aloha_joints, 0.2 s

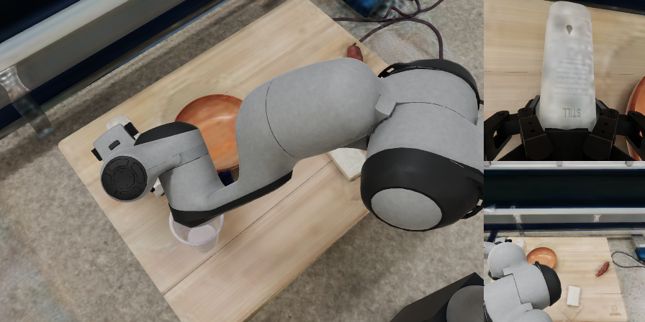R joints 19 51 12 -85 -63 142 29, 706 318 37, 50 -21 -84, -6 -98 21, 56. Camera 213 420 890, 37 -29 -89, -64 -77 -2
[0.323, 0.889, 0.214, -1.492, -1.093, 2.482, 0.511, 0.66]

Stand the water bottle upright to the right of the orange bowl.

[0.263, 0.753, 0.294, -1.545, -0.981, 2.376, 0.334, 0.19]
